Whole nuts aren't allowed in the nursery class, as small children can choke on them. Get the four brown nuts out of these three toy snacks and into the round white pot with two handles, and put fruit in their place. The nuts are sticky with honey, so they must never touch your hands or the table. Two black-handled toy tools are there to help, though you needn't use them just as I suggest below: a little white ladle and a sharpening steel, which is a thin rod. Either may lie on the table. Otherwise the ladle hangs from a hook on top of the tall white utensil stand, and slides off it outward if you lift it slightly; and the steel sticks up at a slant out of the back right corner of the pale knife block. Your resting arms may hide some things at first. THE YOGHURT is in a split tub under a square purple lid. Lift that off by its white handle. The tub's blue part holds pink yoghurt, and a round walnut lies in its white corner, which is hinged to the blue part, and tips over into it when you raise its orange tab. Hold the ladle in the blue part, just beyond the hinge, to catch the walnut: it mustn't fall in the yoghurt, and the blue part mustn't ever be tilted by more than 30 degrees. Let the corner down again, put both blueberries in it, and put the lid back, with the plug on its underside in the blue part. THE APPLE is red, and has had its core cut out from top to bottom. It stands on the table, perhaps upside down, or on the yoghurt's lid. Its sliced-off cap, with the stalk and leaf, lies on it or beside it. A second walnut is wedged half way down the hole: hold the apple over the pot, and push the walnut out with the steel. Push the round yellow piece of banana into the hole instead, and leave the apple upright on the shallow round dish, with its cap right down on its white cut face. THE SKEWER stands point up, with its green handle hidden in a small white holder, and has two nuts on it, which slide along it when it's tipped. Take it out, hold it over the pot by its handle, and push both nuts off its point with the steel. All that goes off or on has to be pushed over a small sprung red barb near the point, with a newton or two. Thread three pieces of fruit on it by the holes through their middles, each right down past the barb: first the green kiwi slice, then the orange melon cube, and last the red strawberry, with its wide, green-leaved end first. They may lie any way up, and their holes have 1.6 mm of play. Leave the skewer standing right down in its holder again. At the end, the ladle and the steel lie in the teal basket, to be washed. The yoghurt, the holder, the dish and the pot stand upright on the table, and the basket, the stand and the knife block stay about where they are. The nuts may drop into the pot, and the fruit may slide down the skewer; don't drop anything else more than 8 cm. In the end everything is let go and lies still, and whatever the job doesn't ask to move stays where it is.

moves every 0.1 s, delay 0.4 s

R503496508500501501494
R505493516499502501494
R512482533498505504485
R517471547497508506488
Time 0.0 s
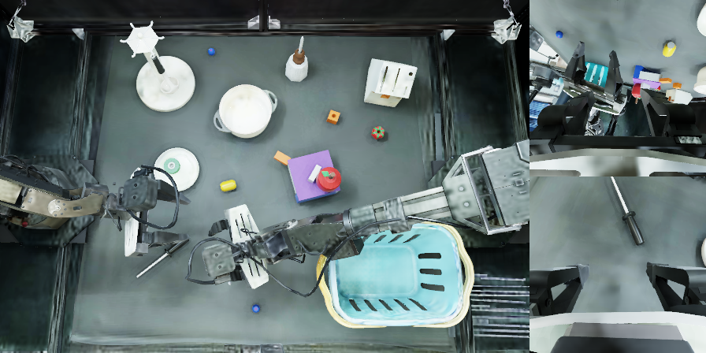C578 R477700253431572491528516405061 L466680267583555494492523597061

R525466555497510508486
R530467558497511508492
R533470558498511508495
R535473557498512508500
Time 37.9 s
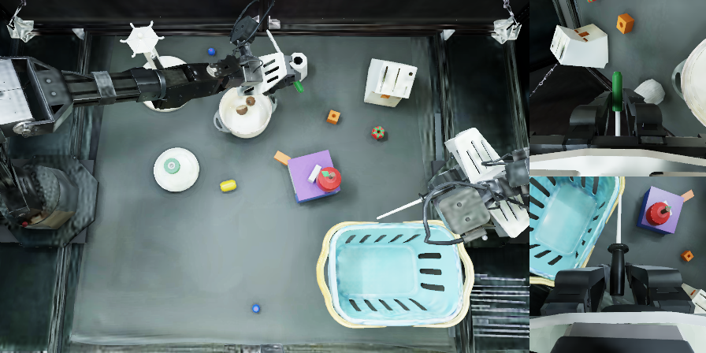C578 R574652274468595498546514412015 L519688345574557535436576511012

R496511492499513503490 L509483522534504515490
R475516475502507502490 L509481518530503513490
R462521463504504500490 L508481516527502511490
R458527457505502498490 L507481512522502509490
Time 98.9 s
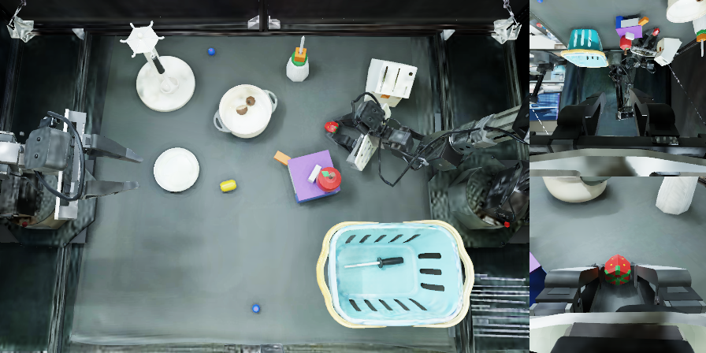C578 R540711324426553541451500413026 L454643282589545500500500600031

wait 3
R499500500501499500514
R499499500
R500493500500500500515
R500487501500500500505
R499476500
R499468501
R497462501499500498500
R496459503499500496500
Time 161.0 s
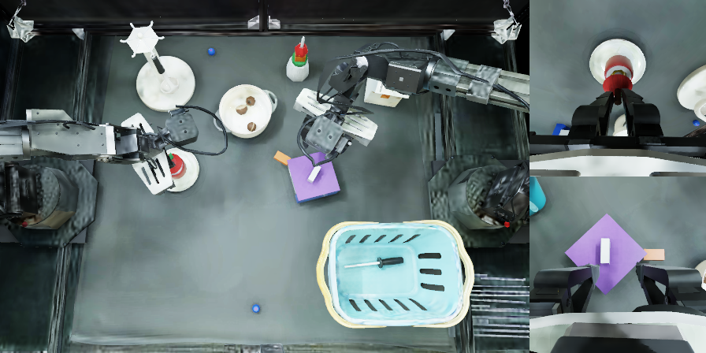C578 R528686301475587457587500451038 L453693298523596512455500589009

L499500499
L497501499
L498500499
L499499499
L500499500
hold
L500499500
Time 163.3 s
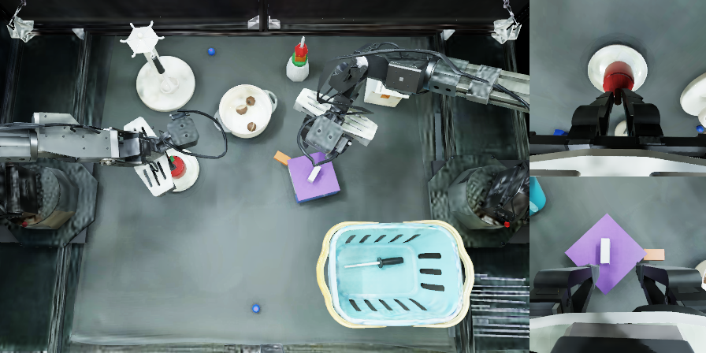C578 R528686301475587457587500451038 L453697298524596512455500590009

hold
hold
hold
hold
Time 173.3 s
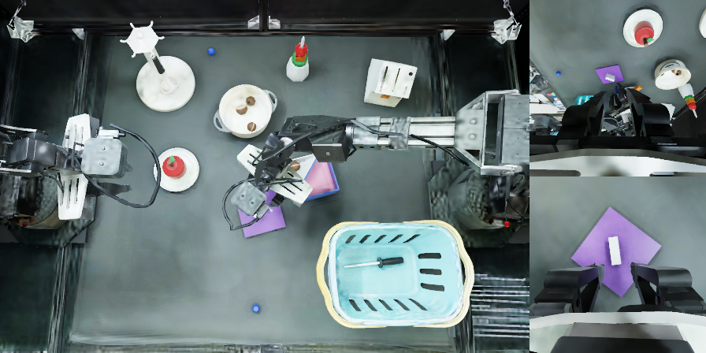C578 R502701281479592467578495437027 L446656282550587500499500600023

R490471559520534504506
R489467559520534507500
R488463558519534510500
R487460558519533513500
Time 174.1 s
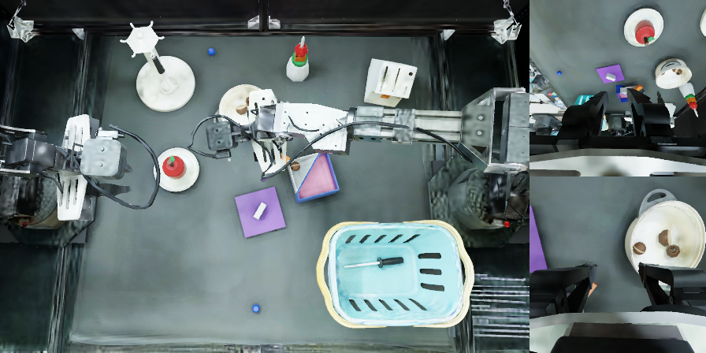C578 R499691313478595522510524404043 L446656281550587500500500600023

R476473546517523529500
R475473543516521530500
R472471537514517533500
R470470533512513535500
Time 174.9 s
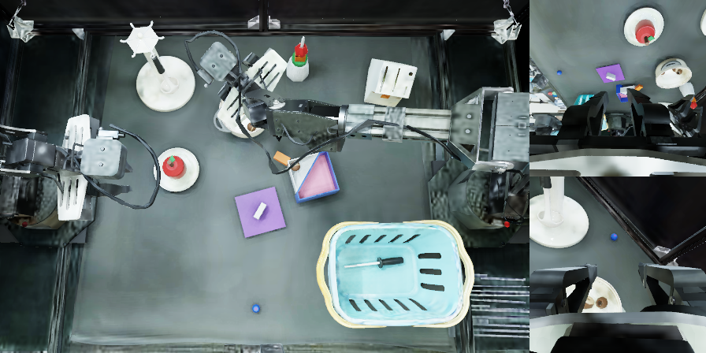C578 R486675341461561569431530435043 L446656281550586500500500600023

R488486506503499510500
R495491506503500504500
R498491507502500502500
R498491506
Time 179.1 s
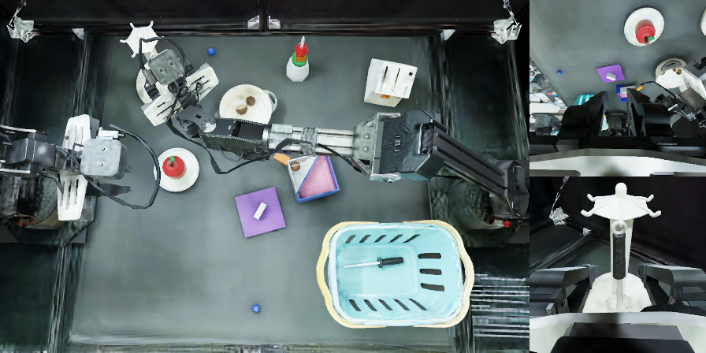C578 R448680344444536575420500441043 L446656281550586500500500600023

R500496502
R499497501
R500496502
R500497502
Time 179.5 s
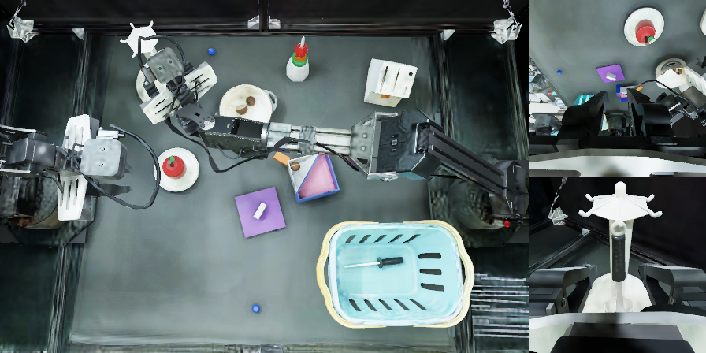C578 R448680345444536575420500441043 L446656281550586500500500600023

R500498500500500500460
R500498500500500500460
R500499500500500500470
R500500500500500500486
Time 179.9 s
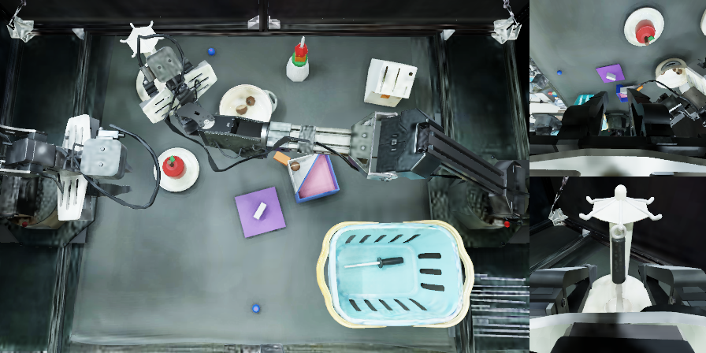C578 R448680345444535575420500440043 L446656281550586500500500600023

R500498499500500500486
R500498500500500500486
hold
R500499499
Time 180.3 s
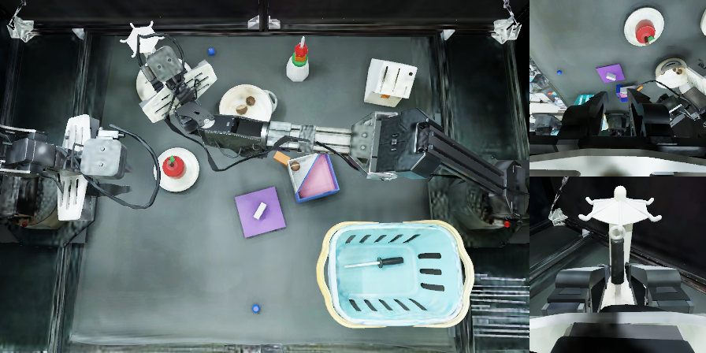C578 R448679345444536575420500440014 L446656281550586500500500600024

R501500500
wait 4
R501498499
R501498499
R501496498
R501495496
R502495496
R502495495
R503494495
R503494493
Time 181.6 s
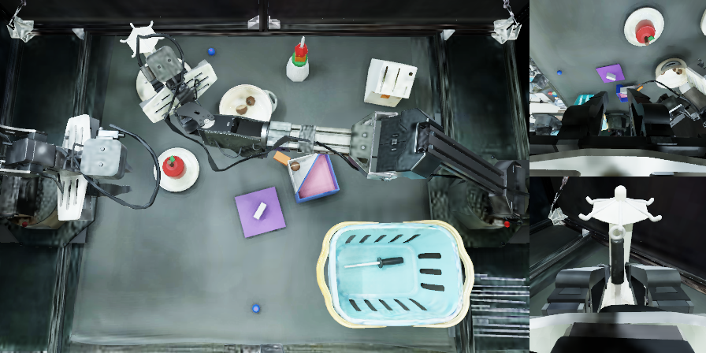C578 R448679345444536575420501440014 L446656281550586500500500600024

R503493491
R502493489
R503493488
R503492486
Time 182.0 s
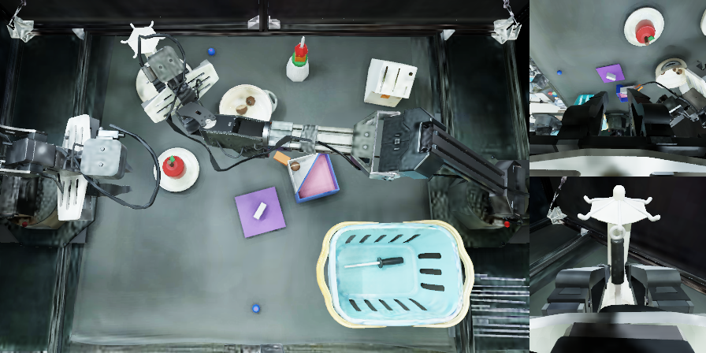C578 R449679345445536575420501440014 L446656281550586500500500600024

R502493488
R502493489
R503494488
R503493489
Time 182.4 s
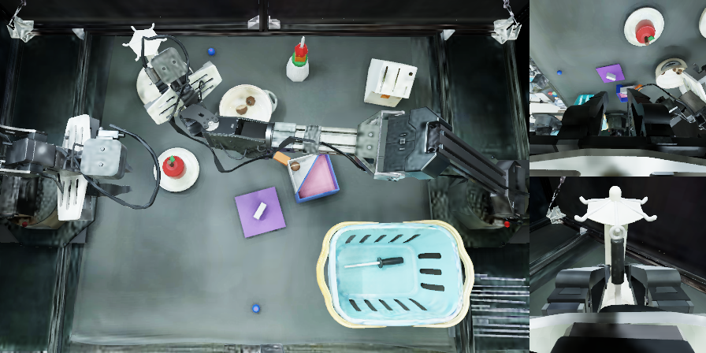C578 R450679344445536575419501441014 L446656281550586500500500600024

R503493489
R503493488
R503494489
R503494488
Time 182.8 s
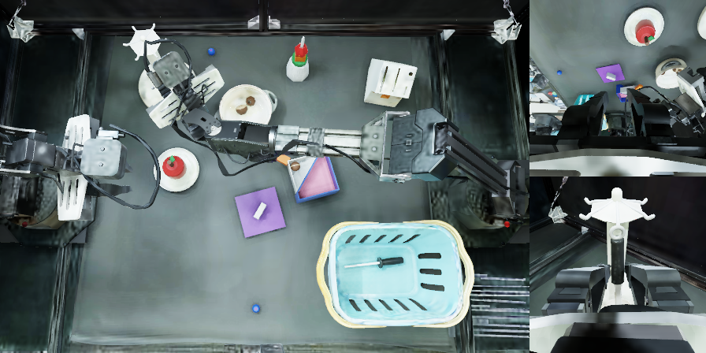C578 R452678342445536575420501441014 L446656281550586500500500600024

R504495488
R502495489
R502495491
R502495492
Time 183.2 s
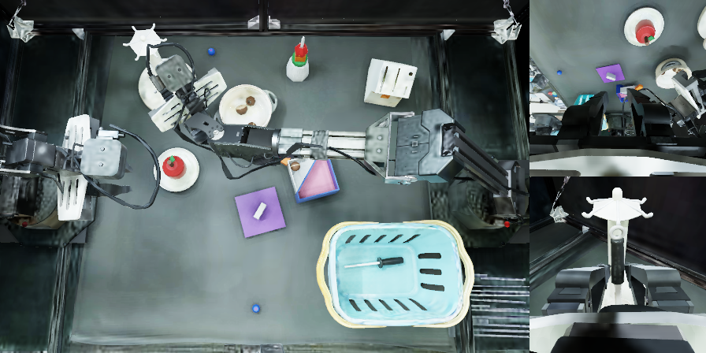C578 R453677340445536575420501441014 L446656281550586500500500600024

R501496493
R500496494
R500497495
R500497495
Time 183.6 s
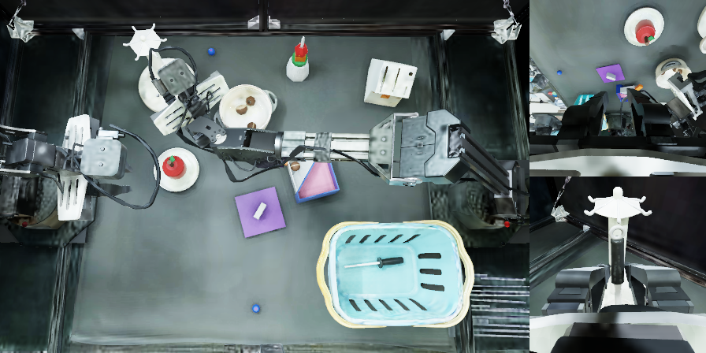C578 R454677338445536575420501440014 L446656281550586500500500600024

R500496494
R499496494
R499499496
hold
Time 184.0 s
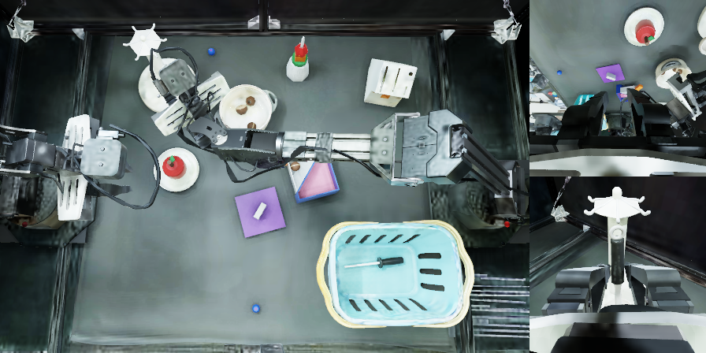C578 R454677338445536575420501440014 L446656281550586500500500600024

hold
hold
hold
hold
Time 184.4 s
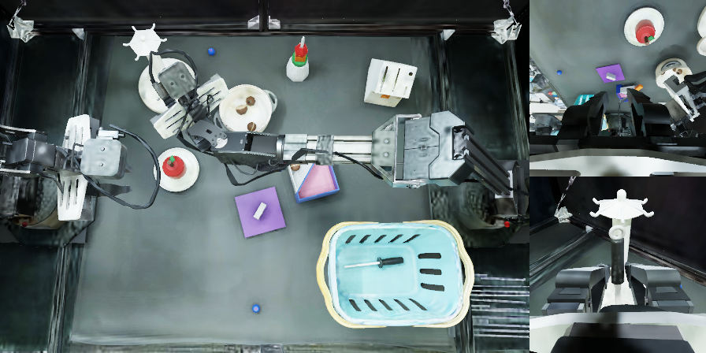C578 R454676336444536575420500440014 L446656281550586500500500600024

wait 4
R506494501 L508500500500503501505
R512489501500499499490 L516500499501505502505
R526476501500497499490 L536502500501509502512
R537468501500495498490 L551504502501513502510
R548464505499491498490 L561509506500514502509
R554467508499487497490 L565512508499514501500
R558475507499480497490 L565518512498512500500
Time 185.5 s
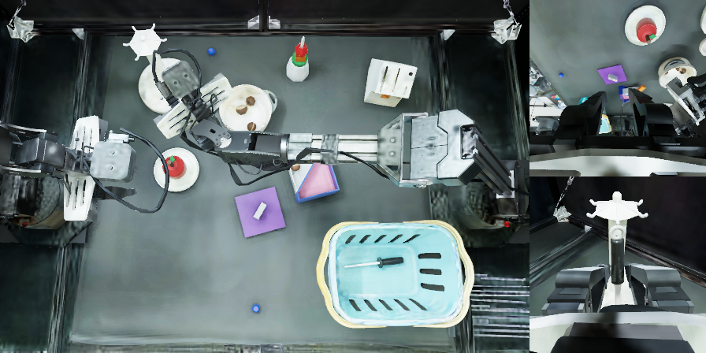C578 R456675336444536575420501440014 L448656281548588499503500600028

R560480502498474498490 L563521514498511499500
R560489490498471499490 L560526519498510498500
R561494481497470500490 L557528520498510497500
R558501470498472501490 L553531524498508496500
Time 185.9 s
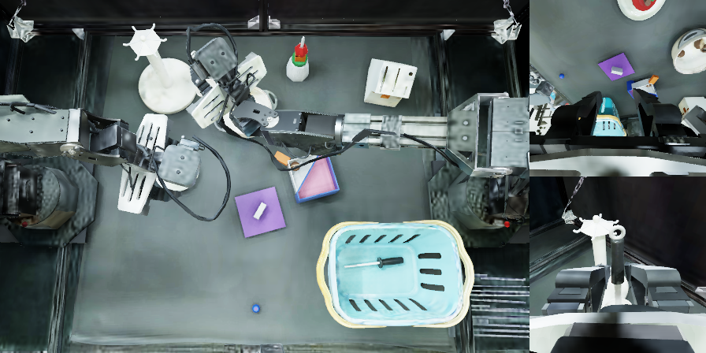C578 R473660336435538566429501430014 L470662283543590490524500597040

R555505464498474501490 L550532525499507495500
R552509459497477502490 L544531525499506495500
R550513456497478503490 L539529524499505495500
R548514455497479503490 L530524522499504496500
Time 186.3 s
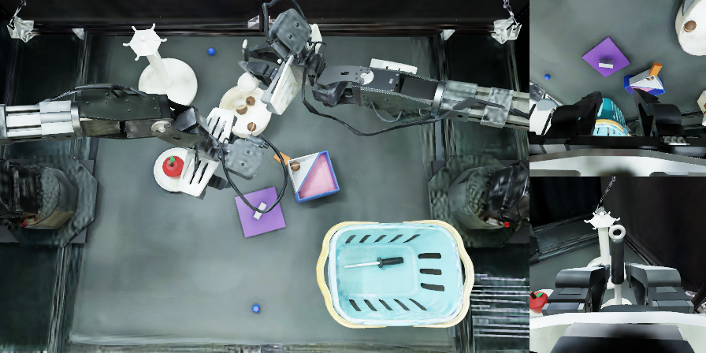C578 R495652333417538540456499410014 L490674289540590482538502592040

R547515454496480504490 L525518520500503496500
R545516453496482504490 L519511515500502496500
R543517452497483505490 L516506512500501495500
R540518451496483505490 L511500509500501496500
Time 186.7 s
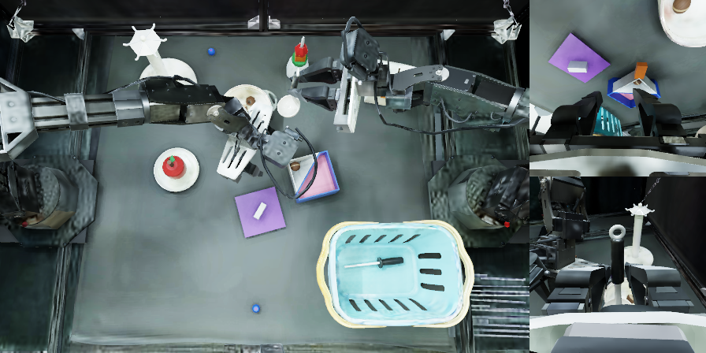C578 R515651319407533514484498401014 L504689297540589477546502589040

R539521451495483505490 L508496507500500496500
R526525463495485505490 L506491504500500497500
R514529475495486505490 L504489504500499497500
R498533496494491505490 L503487503500499497500
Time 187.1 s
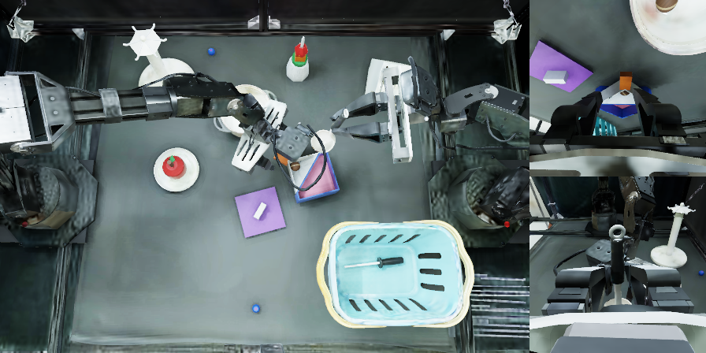C578 R530652304404527495504497400014 L509697301541588476549501587040

R488536511492496505490 L503487503500499497500
R486532517492500503490 L503487503500499497500
R489527517493502502490 L503487503500499497500
R493520513494503501490 L502488502
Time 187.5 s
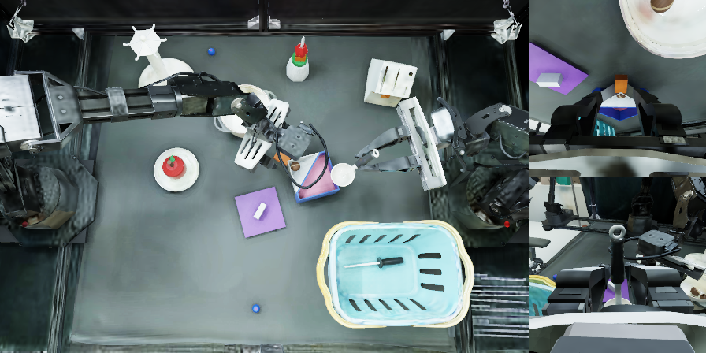C578 R542659289405519474527500404014 L510699303541588475550501587040

R495516511494503500490 L502489501
R497511507495502499490 L502490500
R498509505495502499490 L501493500
R498507505495502499490 L500496500
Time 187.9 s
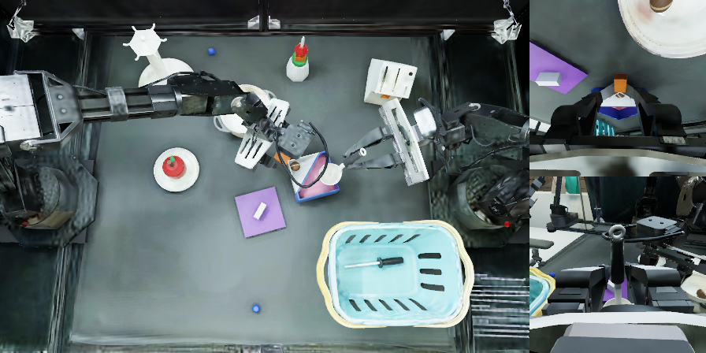C578 R538667292405513470530500405014 L511698303542587475549501587040

R498507504496502499490
R498508504496502499490
R498507504496502499490
R499506502497501499490
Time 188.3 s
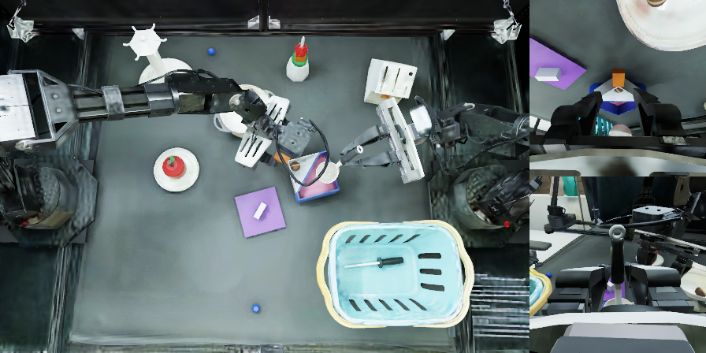C578 R537668293405512471529499404014 L511696303543587476549500587040

R500504501
R500502500
hold
hold
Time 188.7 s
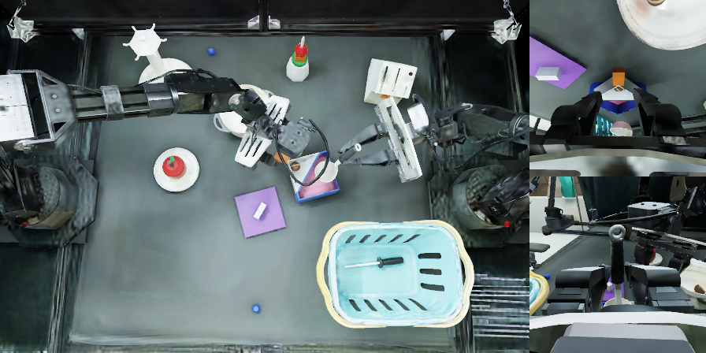C578 R537669294405512472527496404014 L511695303544587476549500587040

hold
hold
hold
hold
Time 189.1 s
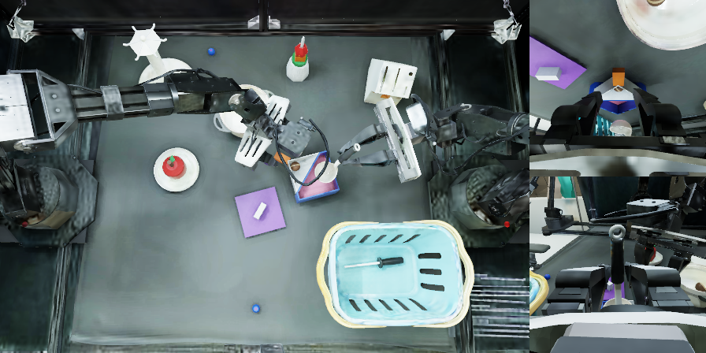C578 R537670294405512472527495404014 L511695303544587476549500587040

hold
R500502500 L500503500
R500504500 L500505499
R499509500499500500490 L500510499
R497512499 L500514499
R497515499 L498521499
R497516496498499501490 L497526500
R498515496 L497529500499500503500
R498513496 L497527499499501503500
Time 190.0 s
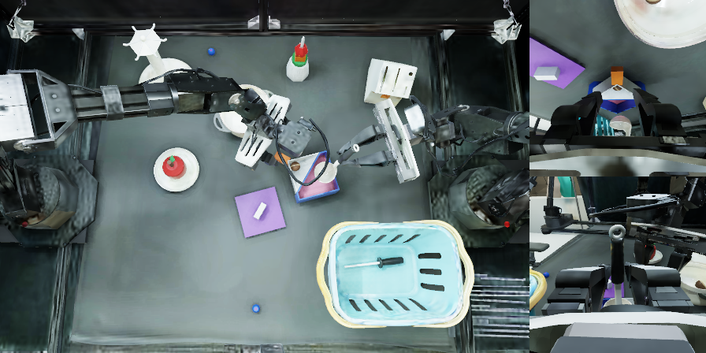C578 R537672295404512473527495404014 L512695304545586476549498587040

R499508497 L496522499499500503500
R500506497 L496519499
R500506497 L496517499
R500506497 L495517499
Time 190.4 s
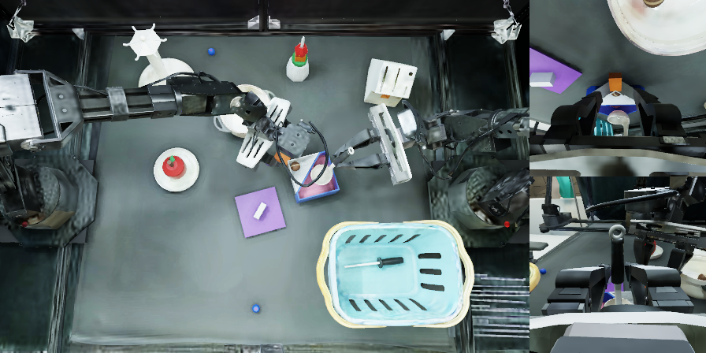C578 R536677295404511473527494404014 L512699304546586476550498587040

R500506497 L496515499
R500507496 L495514499
R501505496 L496513499
R501503496 L496512499
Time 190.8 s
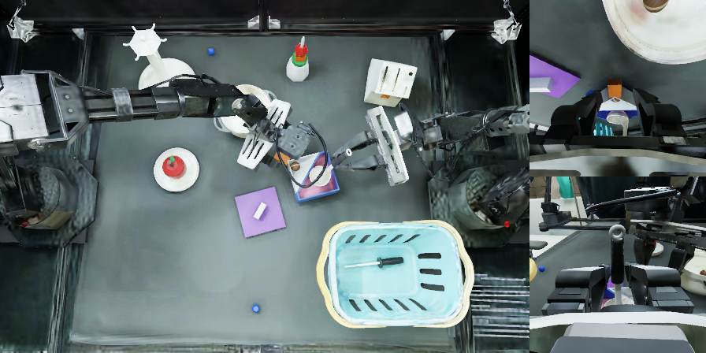C578 R536680295404511473527494404014 L513702304546586476550498587040

R501502496 L496512499
R500501496 L496510499
R500500496 L498506499
R501500496 L499503499
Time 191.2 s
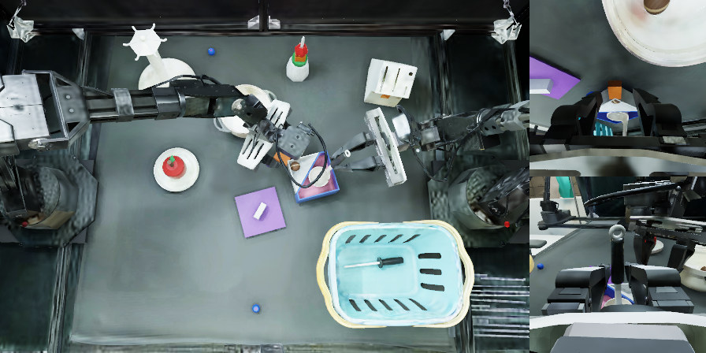C578 R535682295404511473526494404014 L512702304545586476550498587040

R501499496
R501500496
R501500497
R500499498
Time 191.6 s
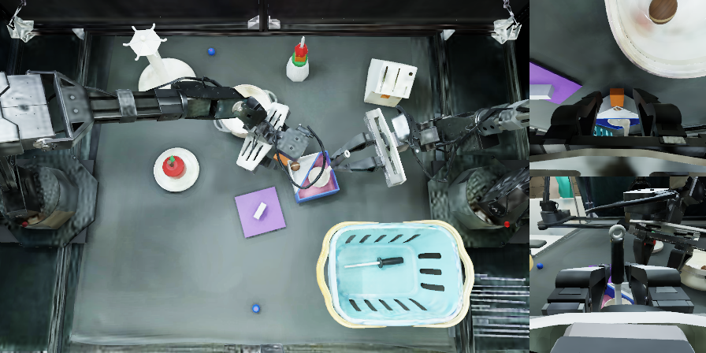C578 R535683295404511473526494404014 L511705304544587476550499587040

hold
hold
hold
hold
hold
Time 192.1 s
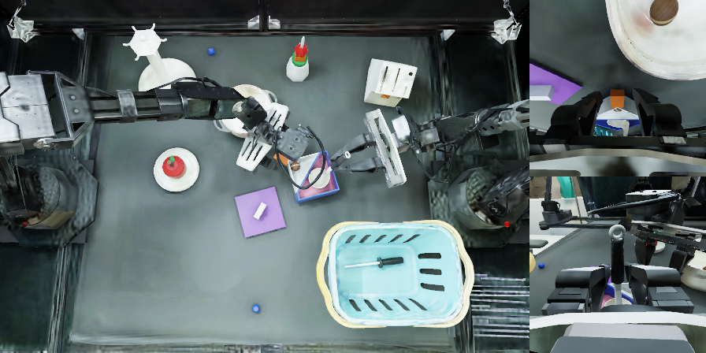C578 R536683294404510472527494404014 L511705304543587475550500587040

L500500500500500500495
L501499499500501500495
L500500500500500500495
L500500500500500500495
L500500499500500500495
L500500500500500500495
L500500500500500500495
L500500500500500500495
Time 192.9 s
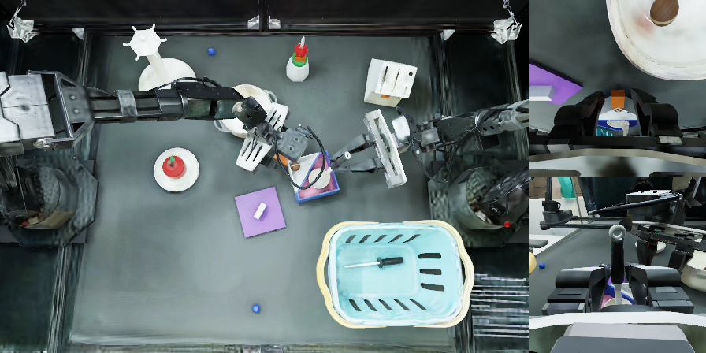C578 R536683294405510472527494404014 L511705304543587475550500587034

L501499501500500499495
L500500500500500500495
L500500500500500500495
L500500500500500500495
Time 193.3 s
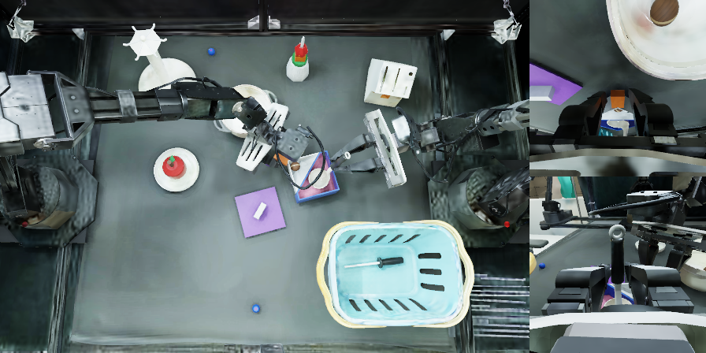C578 R536683294405510472527494404014 L511705304543587475550500587027

L500500500500500500495
L500500500500500500495
L500500499500500500495
L500499500500500500495
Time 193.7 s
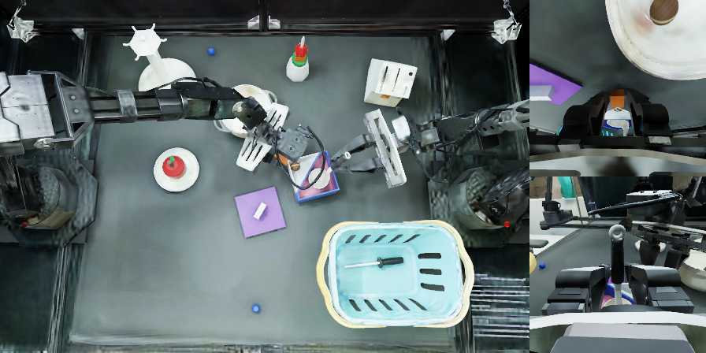C578 R535683294405510472527494404014 L511705304544587475550500587021

L500500500500500500495
L500498500500500501509
L500496500501500502500
L501492499502500503500
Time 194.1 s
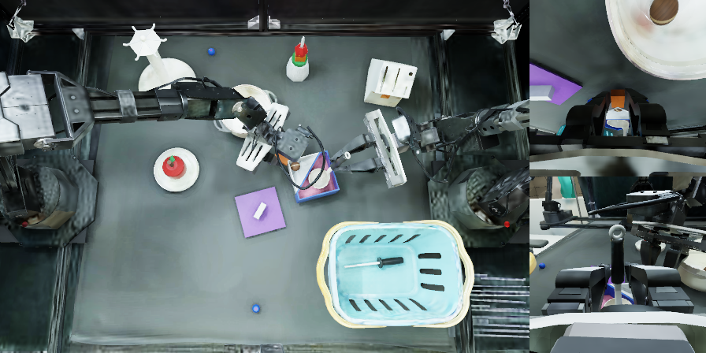C578 R535683294405510472527494404014 L511705304544587475550500587018

L503486500503501504500
L505482498504501505500
L506480498505501505500
L508478497505501504500
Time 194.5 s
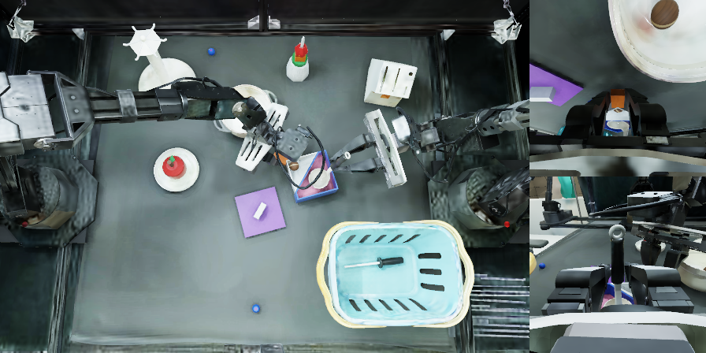C578 R535683294405510472527494404014 L510706304542588476549501587018

L508479496505502504500
L509480496505502503500
L509483496504501503500
L509485495503501503500
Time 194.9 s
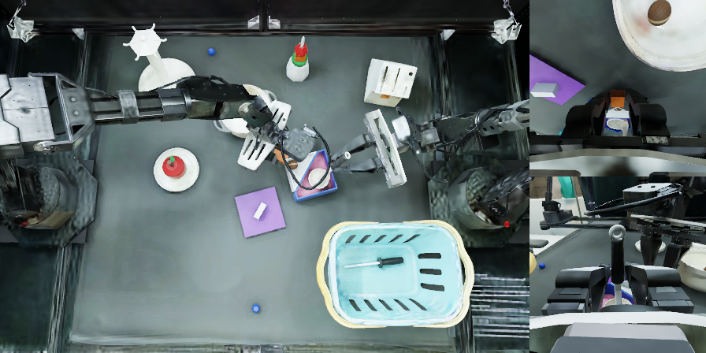C578 R535683294405510472527494404014 L510702304534592479549502587018

L509487495503501503500
L509487495503501502500
L509488495503501502500
L509488494503501502500
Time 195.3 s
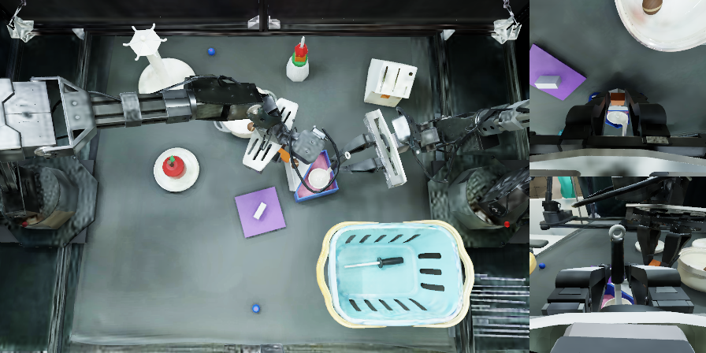C578 R535683294405510472527494404014 L511697304528594483549501587018

L510488494503501502500
L510488493503501503500
L510489494503501503500
L510489494503501502500
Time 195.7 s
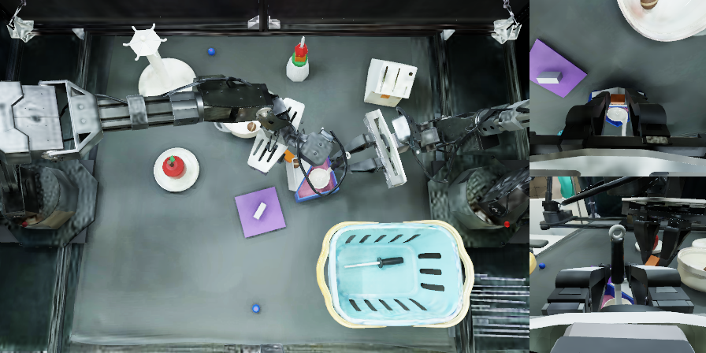C578 R535683294405510472527494404014 L513695303523596486549501587018

L510489493503501502500
L510488494503501501500
L510489493503501501500
L509491493
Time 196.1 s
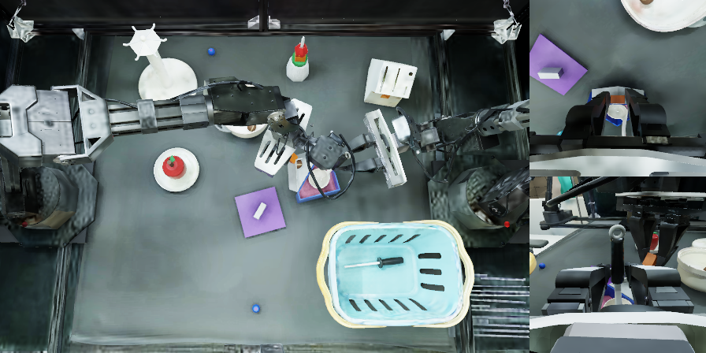C578 R536683294405510472527494404014 L515693302518598488549501587018

L507493494501501500500
L506495495
L506495495
L506495495
